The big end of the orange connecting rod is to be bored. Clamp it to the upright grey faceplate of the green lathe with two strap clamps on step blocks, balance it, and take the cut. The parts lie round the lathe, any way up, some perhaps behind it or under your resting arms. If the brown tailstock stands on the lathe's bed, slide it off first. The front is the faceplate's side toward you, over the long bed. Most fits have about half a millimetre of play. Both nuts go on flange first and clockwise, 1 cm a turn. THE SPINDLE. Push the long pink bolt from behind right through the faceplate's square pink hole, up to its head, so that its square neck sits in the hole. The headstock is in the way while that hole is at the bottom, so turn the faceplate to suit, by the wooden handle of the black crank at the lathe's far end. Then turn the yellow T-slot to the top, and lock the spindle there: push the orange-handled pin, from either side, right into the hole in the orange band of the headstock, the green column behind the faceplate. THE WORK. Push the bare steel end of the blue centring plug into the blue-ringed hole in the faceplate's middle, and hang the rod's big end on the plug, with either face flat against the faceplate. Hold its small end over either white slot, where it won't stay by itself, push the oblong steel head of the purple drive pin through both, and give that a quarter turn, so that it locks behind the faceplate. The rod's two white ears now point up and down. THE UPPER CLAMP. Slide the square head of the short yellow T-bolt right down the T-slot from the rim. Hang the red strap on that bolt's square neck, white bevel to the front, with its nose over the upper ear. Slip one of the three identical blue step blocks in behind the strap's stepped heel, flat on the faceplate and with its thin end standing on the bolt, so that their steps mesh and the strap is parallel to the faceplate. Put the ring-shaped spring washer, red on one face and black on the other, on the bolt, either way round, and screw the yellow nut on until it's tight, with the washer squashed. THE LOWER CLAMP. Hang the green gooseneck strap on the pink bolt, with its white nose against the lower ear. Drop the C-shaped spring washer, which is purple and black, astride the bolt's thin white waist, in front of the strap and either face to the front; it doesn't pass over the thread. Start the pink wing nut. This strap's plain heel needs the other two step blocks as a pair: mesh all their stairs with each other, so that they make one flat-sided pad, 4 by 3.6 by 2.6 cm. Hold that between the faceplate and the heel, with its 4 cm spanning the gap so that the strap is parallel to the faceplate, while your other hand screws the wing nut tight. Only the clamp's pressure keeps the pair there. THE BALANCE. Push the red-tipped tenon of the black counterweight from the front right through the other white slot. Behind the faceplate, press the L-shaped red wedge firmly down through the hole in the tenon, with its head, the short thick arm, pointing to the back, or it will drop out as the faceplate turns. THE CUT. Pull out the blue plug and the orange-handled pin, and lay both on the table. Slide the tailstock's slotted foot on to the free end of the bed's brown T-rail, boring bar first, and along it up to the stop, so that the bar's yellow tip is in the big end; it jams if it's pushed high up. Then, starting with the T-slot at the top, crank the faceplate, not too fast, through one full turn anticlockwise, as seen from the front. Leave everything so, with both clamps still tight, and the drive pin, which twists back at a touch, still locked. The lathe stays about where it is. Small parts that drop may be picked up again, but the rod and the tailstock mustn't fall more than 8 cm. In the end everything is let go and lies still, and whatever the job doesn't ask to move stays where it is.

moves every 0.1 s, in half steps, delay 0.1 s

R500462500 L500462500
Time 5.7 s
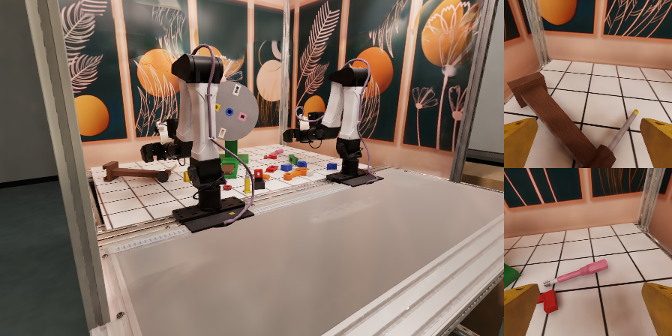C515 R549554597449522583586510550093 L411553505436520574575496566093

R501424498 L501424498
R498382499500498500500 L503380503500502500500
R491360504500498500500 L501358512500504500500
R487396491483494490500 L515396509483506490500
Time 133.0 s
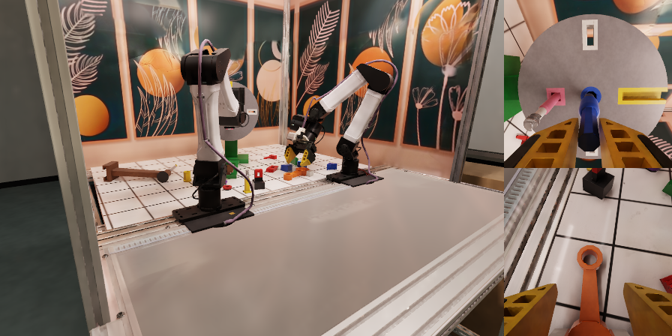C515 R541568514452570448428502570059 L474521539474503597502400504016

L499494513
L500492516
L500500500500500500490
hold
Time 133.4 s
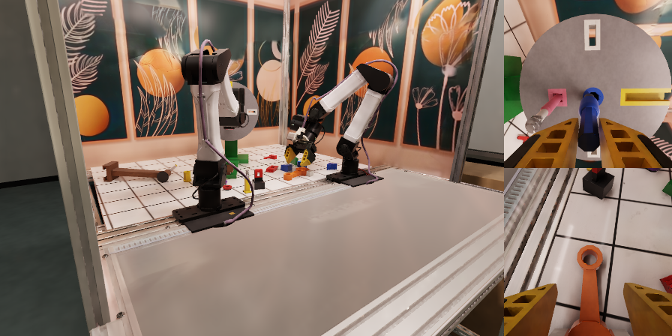C515 R541568514452570448428502570059 L474522540474503596502400504016

L500500498
L501500496
L500500494
L500500492
L500500492
L500500492
L502496485502500501490
L505492480505500503490
L505492472
L503492464
L500490461
L502486460507500502490
L503488462
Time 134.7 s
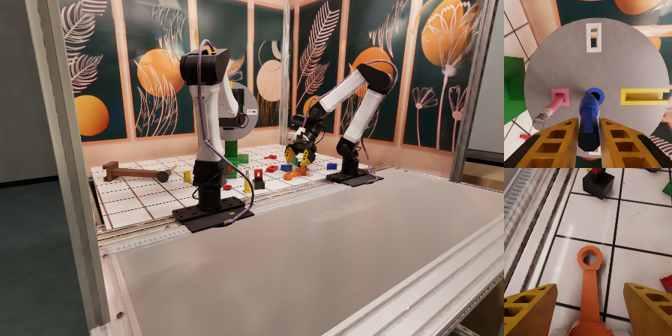C515 R541568514451570448428502570059 L473522537474503596502400504016

L505492462
L503492464
L502490468
L502492475
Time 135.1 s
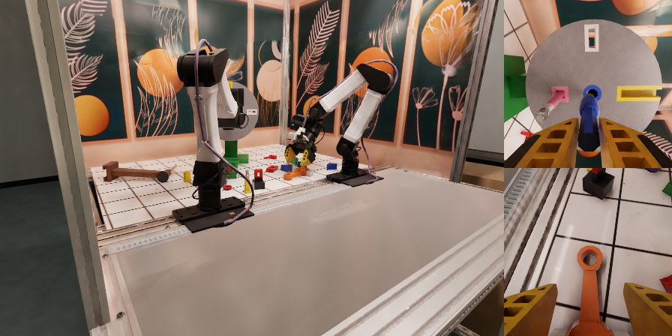C515 R541568514451570448428502570059 L473521535475502597501400503016

L501496479
L501498479
L499498480
L499498480
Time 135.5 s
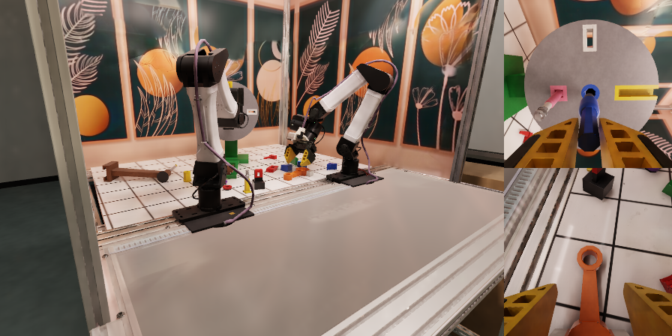C515 R541568514451570448428502570059 L474521534475502597502400502016

L500494484
L500492492
L499494496
hold
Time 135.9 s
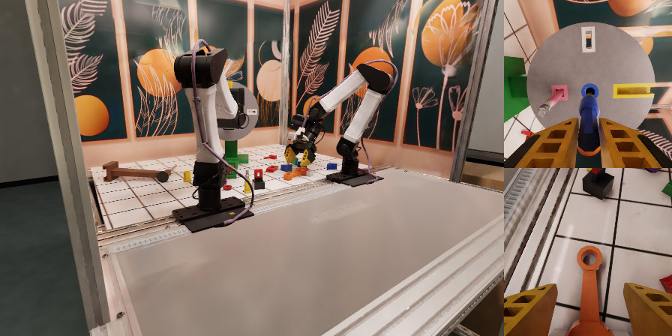C515 R541568514451570448428502570059 L474521532474501597503400502016

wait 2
L500500506
L499500513
L499500519
L499500519
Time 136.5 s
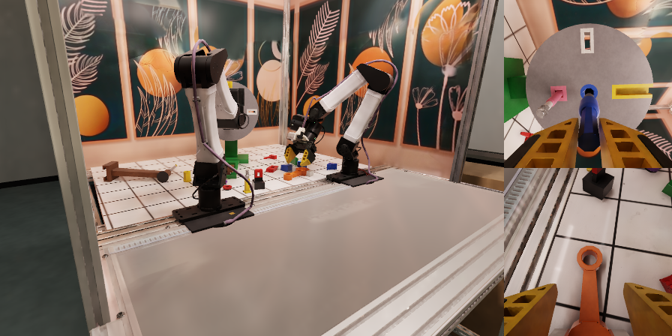C515 R541568514451570448428502570059 L474520532474500596503400501016

L500502525
L504502530
L502500531
L501494527
